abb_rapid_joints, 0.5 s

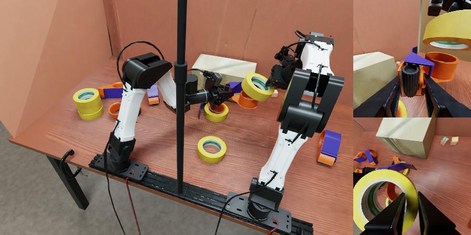R joints -4 98 98 -68 -28 -18, 392 -211 259, 38 43 -82, 36 -89 -30, 22. L joints -28 114 46 69 27 0, 402 -56 188, 56 -83 2, -83 -56 0, 40. Camera -396 -123 733, 70 26 -67, 35 -94 0
T_ROB_R: MoveAbsJ [-4.3,98.3,98.2,-67.9,-27.8,-17.7], vmax, fine, tool0;
T_ROB_R: g_MoveTo 22.2;
T_ROB_L: MoveAbsJ [-28.4,114.1,46.2,68.7,27.1,-0.2], vmax, fine, tool0;
T_ROB_L: g_MoveTo 39.7;

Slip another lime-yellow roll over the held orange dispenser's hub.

T_ROB_R: MoveAbsJ [-2.8,97.0,90.4,-60.7,-26.5,-15.8], vmax, fine, tool0;
T_ROB_R: g_MoveTo 0.0;
T_ROB_L: g_MoveTo 0.0;
